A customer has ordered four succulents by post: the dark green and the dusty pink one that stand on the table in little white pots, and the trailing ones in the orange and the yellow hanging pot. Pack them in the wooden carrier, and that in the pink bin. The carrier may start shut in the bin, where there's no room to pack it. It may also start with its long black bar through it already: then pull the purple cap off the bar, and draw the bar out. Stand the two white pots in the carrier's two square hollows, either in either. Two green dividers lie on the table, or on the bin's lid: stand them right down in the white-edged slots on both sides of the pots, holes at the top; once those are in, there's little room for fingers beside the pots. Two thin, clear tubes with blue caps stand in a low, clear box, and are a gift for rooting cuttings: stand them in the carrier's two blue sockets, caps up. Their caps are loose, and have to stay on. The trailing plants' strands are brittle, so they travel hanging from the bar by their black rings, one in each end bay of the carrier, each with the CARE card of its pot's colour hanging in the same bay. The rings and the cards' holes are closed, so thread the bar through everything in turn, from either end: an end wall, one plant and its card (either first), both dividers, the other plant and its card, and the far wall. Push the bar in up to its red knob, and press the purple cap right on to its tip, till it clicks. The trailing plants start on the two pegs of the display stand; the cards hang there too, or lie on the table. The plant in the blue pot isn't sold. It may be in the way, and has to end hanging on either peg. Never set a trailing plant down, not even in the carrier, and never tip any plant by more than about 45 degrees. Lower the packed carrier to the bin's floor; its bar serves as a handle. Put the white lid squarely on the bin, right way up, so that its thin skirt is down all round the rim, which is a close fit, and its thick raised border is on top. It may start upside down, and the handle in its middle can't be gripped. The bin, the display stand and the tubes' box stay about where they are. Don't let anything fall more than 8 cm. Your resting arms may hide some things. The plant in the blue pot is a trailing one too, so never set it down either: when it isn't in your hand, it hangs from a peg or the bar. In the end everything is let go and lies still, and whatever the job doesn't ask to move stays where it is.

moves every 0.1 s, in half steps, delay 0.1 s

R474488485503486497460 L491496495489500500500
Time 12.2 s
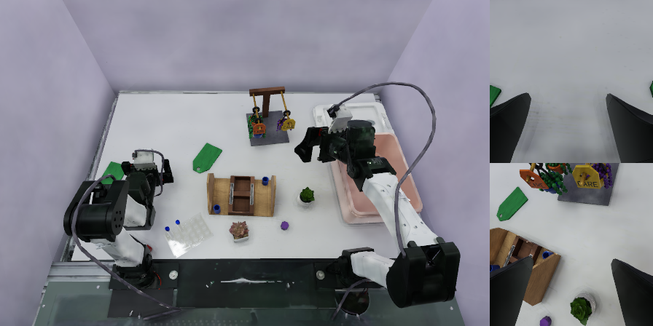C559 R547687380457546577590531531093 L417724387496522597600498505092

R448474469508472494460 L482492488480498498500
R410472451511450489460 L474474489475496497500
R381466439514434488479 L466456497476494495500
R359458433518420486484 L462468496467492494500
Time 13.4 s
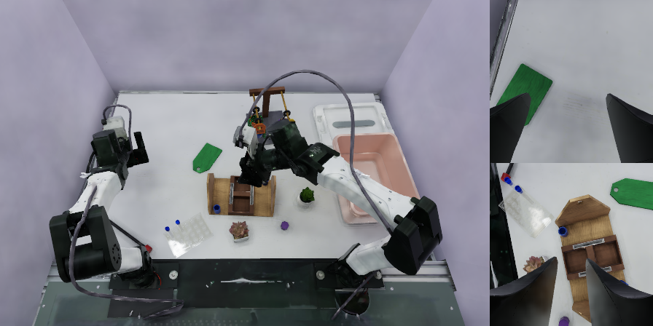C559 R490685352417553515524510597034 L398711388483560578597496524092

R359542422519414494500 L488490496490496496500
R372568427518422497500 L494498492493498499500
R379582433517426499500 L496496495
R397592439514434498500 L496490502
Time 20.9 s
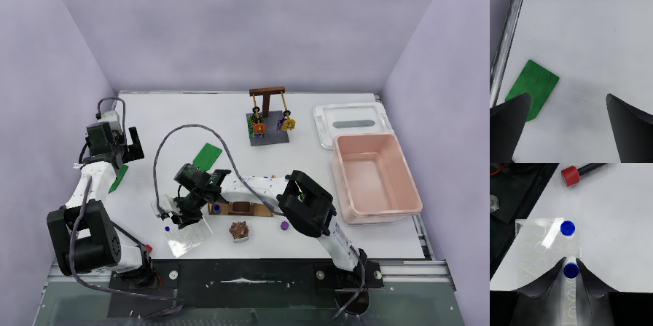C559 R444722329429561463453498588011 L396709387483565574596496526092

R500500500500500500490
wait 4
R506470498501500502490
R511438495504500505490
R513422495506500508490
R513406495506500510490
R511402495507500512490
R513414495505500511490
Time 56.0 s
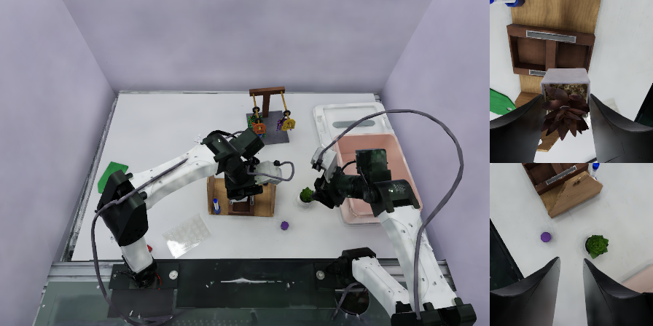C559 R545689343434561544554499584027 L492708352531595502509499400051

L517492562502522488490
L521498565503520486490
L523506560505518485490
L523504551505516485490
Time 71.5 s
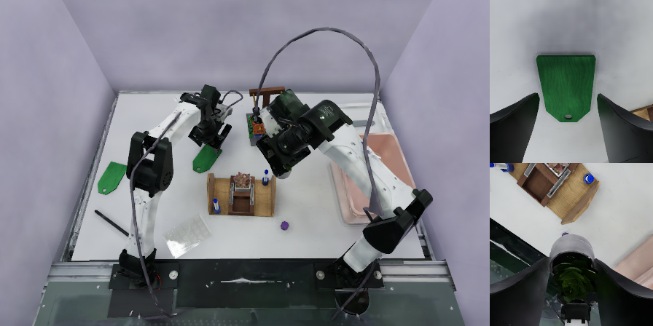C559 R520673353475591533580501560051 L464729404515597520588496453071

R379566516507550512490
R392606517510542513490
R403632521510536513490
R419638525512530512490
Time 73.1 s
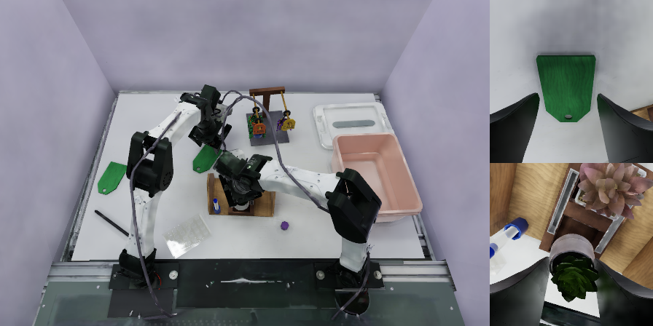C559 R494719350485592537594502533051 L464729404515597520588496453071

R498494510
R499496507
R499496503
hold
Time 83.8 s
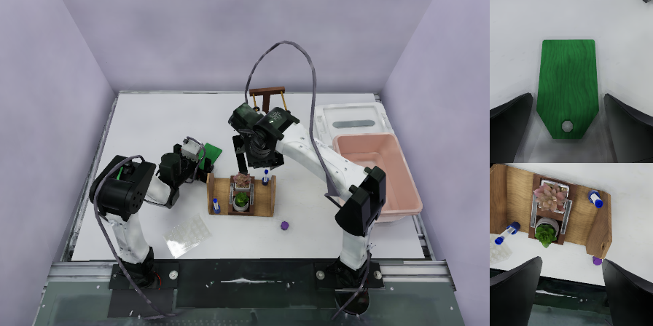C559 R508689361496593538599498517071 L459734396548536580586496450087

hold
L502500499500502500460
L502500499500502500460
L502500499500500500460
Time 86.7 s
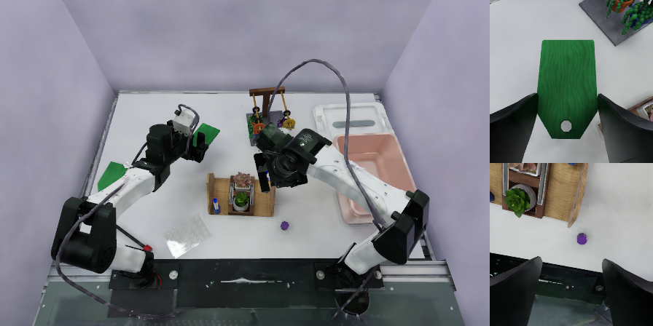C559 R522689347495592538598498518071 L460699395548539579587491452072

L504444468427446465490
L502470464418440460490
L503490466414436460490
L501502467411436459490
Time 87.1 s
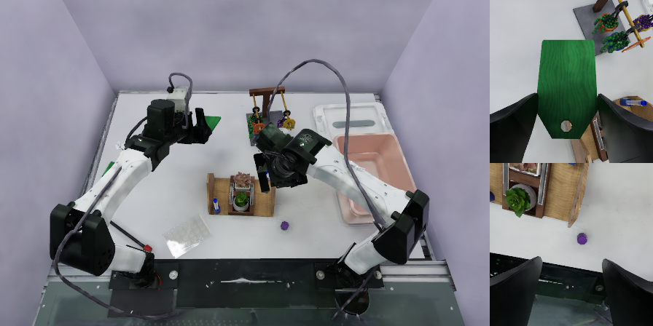C559 R522689347495592538598498518071 L464685393541554574590461479072

L500504468413434458490
L500498468417434457490
L502498464419434456490
L506498463419436456490
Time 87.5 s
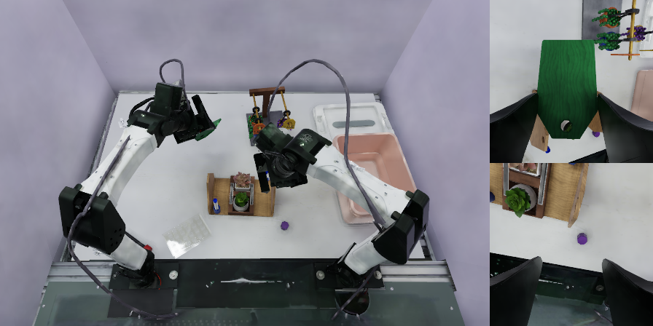C559 R522689347495592538598498518071 L467685391535572560580444521072

L509496459419436456490
L513492458419436456490
L517490452418434458490
L522488448418432458490
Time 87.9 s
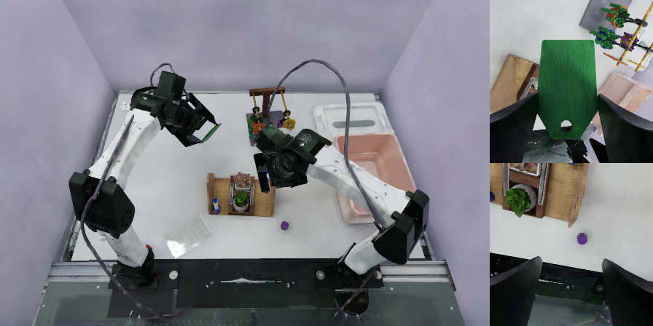C559 R522689347495592538598498518071 L471684388536582544560443556072

L528490436417430463490
L534492425419430467490
L538490400425432475490
L541486379430434483490
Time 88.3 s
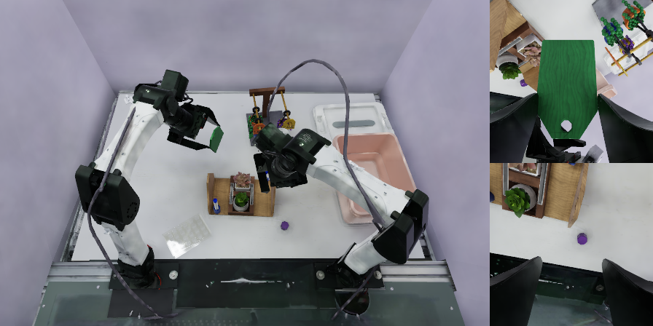C559 R522690347495592538598498518071 L475684383540588527529461587072

L544500371443446489490
L539504375458456492490
L520526403475472493490
L508550432489484494490
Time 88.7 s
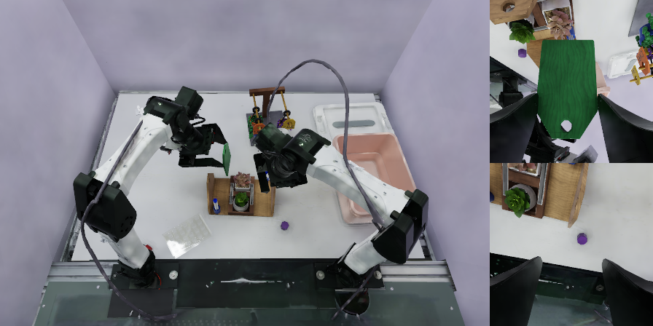C559 R522690347495592538598498518071 L484687364540591511506485599072

L504560462496490495490
L503556481499494498490
L512548497501496497490
L515550500499496498490
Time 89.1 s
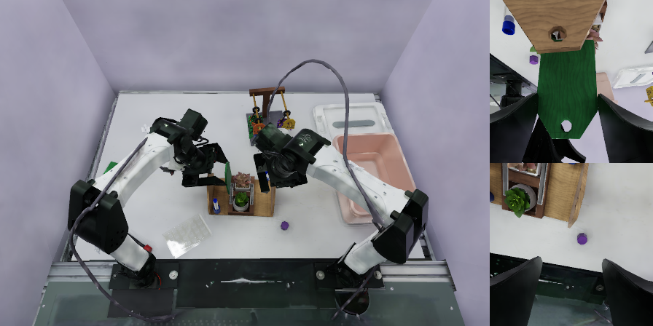C559 R522690347495592538598498518071 L484699359539592508503490599072

L510552498
L505554496494496502490
L500538496494496502490
L500520496494496502490
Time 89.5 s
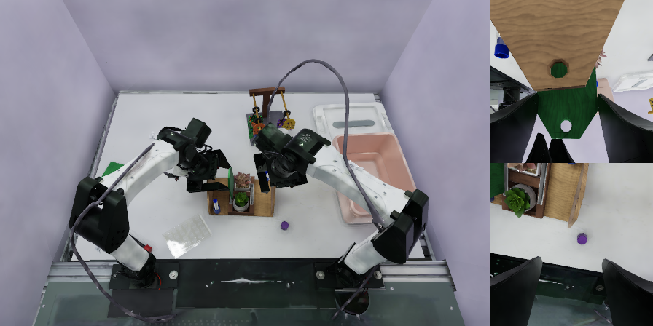C559 R522690347495592538598498518071 L486707359540591508502490599072

L500504494
L497502493
L496502491494498502490
L494502490494498502490
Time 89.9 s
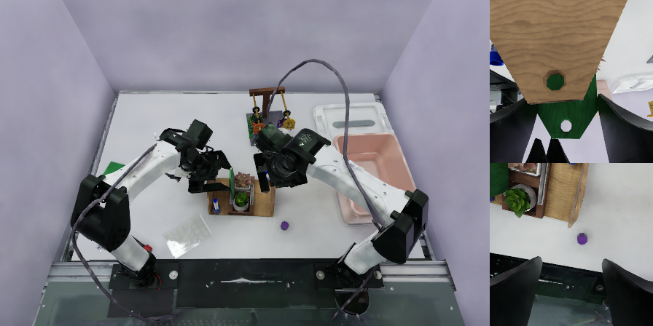C559 R522689347495592538598498518071 L487708360540591509501490599072

L494502490495498504490
L494502490
L495502489
L494502492
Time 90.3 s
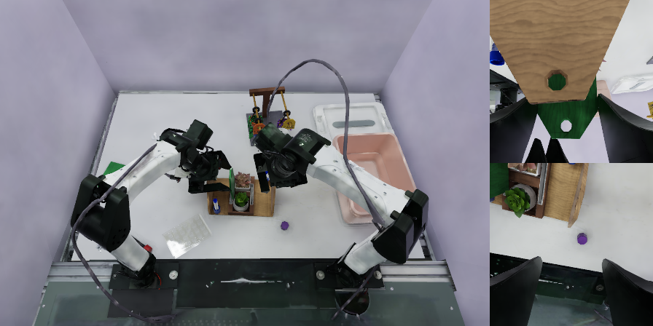C559 R522689347495592538598498518071 L487708359540591508501491600072

L496500495
L496500500
hold
hold
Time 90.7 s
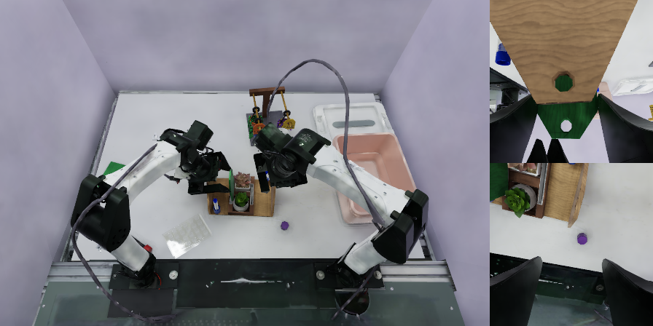C559 R522689347495592538598498518071 L486708358539592507501492600072

hold
hold
hold
hold
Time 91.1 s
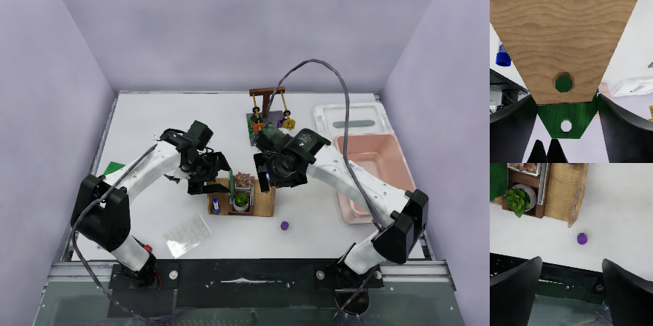C559 R522689347495592538598498518071 L486709358539592507500492600072

L495500504497496499490
L492502506493492499490
L489504505491490499490
L491504504493492499490
L495504504495494498490
L499502503495496498490
L501502502495496498490
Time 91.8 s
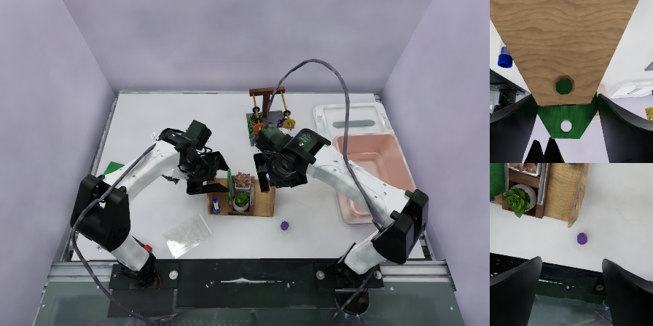C559 R522689347495592538598498518071 L485709359538592507498494600072

L501502502495496498490
hold
hold
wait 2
L504498500
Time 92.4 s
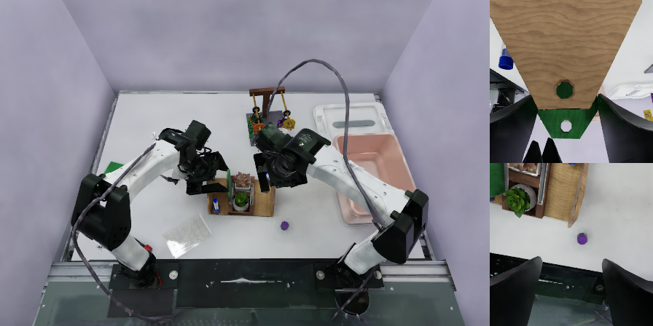C559 R522689347495592538598498518071 L485709359538592505497496600072

L503496501
L501496502
hold
hold
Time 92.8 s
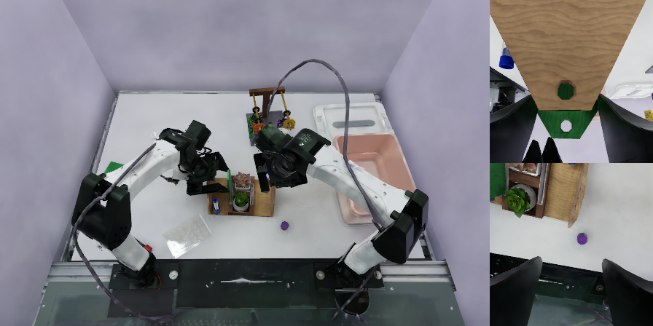C559 R522689347495592538598498518071 L485709359539592505497496600072

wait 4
L501504502498500501490
L500510500
L500512500
L501518497495500504490
L501522497493500505490
L501522497493500505490
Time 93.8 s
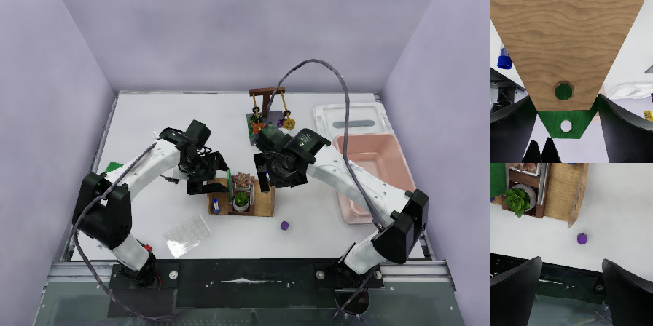C559 R522689347495592538598498518071 L485710359539592504497497600072

L502522499
L501524497
L501526497
L500532496
L500538496
L500542496
L500542496
L500542496
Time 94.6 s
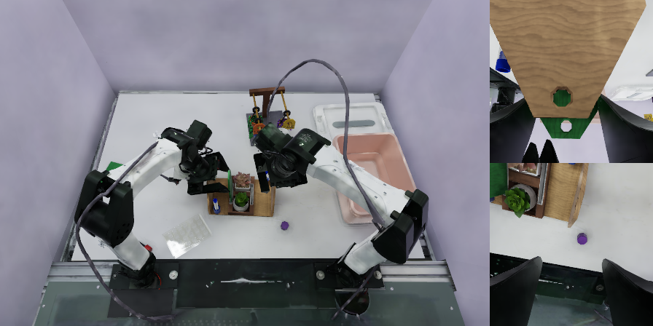C559 R522689347495592538598498518071 L485711359539592503497498600072

L500542496
L500542496498500505490
L500542496498500505490
L498542496498500505490
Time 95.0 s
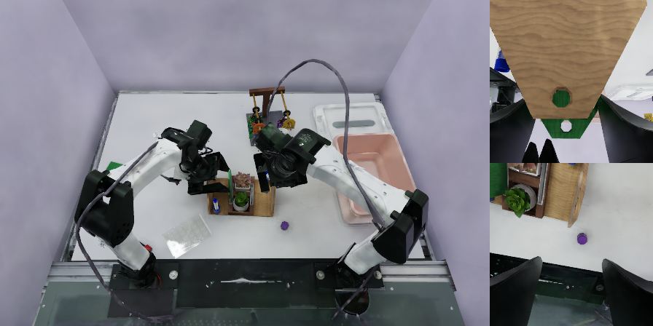C559 R522689347495592538598498518071 L485711359539592503497498600072

L500500500500500500490
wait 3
L502484499508502499490
L504468494514502498490
L502466495514502498490
L501468493514500498490
L498480496509500501490
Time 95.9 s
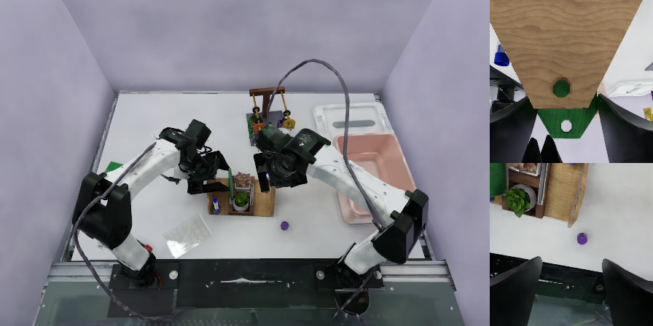C559 R522689347495592538598498518071 L486708359541591505497495600072

L498492496506500504490
L498498494504500505490
L498496496504500505490
L498496496
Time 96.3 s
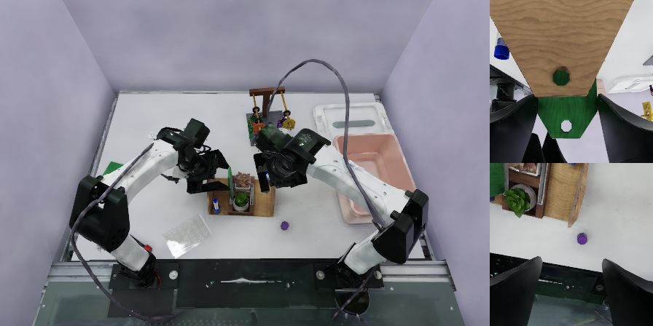C559 R522689347495592538598498518071 L486707359541591507497494600072

L500496496
L499494498
L499494498
hold
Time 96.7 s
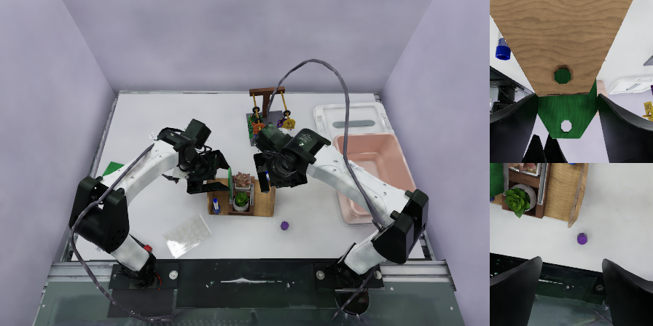C559 R522689347495592538598498518071 L485706359540591508498492600072

hold
hold
hold
L500506500
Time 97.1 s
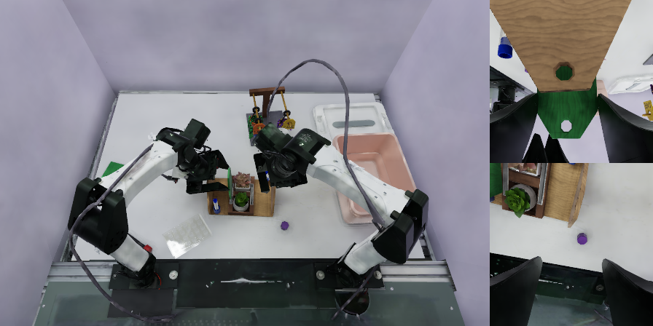C559 R522689347495592538598498518071 L485706359539591508497492600072

L497510499496498500490
L497512499
L497512499
L499512498
L499512498
L499512498
L499512498
L499512498
L501512497
L501510497
L502506499
L501502502
L502498504
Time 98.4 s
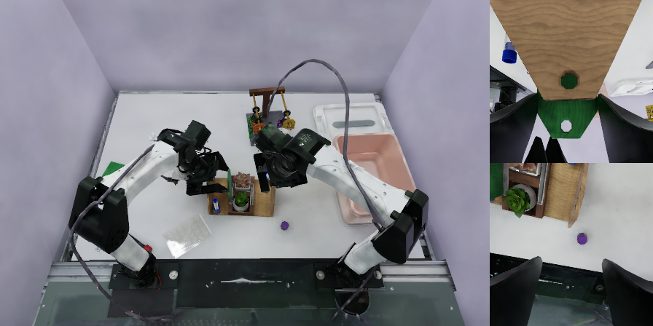C559 R522689347495592538598498518071 L485708358539592506498494600072

hold
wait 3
L496476502499498503490
L494454500497498503490
L498434505498498501490
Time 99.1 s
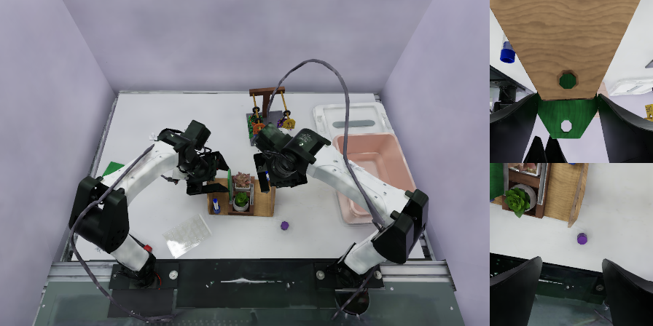C559 R522689347495592538598498518071 L485706358540592507497494600072

L500422511502496499490
L506466504
L508504499
L510534494495500504490
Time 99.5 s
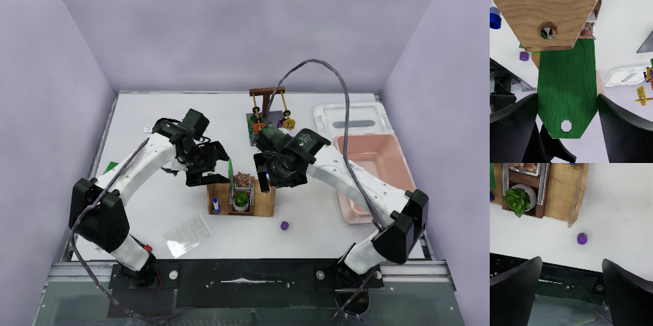C559 R522689347495592538598498518071 L486698361541591509497491600072

L510534494495500504490
L511530495498504501490
L508514499
L507508497
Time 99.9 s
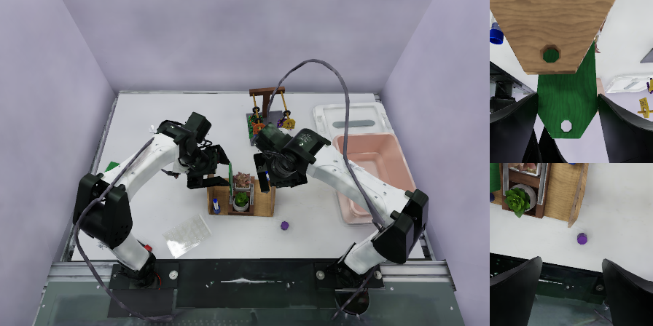C559 R522689347495592538598498518071 L486703361540592507497494600072

L507502497
L507500495
L506500493
L506500493
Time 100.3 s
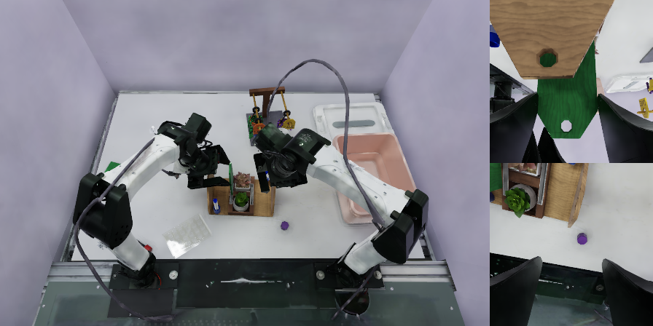C559 R522689347495592538598498518071 L486704361540591507497494600072

L506502493
L504502494
hold
hold
hold
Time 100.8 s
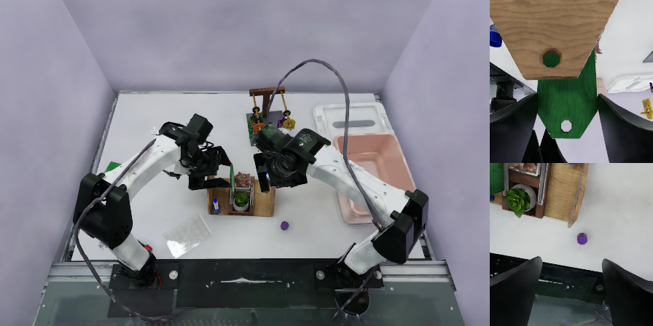C559 R522689347495592538598498518071 L487704361540591506498494600072

hold
L498506496501502502490
L497510493501504502490
L496514491
L495514493503504503490
L496512495503504503490
L496510495503504503490
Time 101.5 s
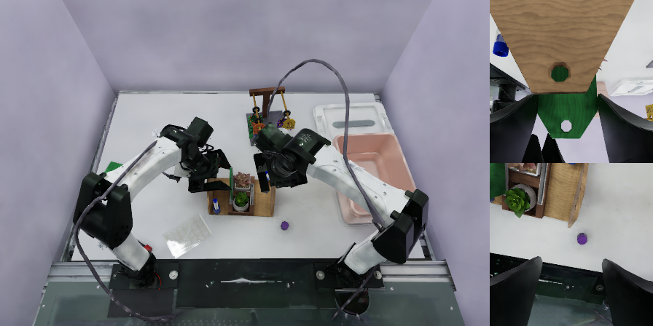C559 R522689347495592538598498518071 L487707359539592504498496600072

L497510497505504502490
L495506498505504502490
L496502500505504502490
L497494503505504502490
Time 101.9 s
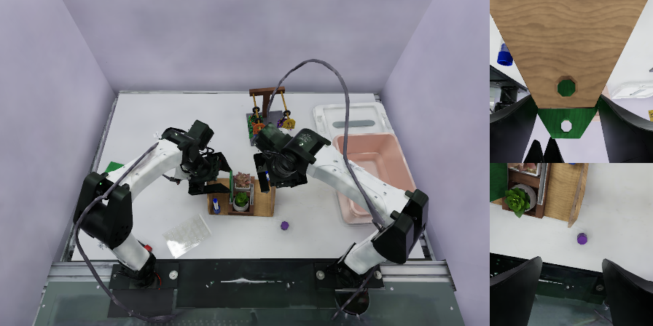C559 R522689347495592538598498518071 L486709358539592504499497600072

L497494503505504502490
L497494503505504502490
L497494503505504502490
L497494503505504502490
L497494503505504502490
L496494502505504502490
L499494503
L499492503
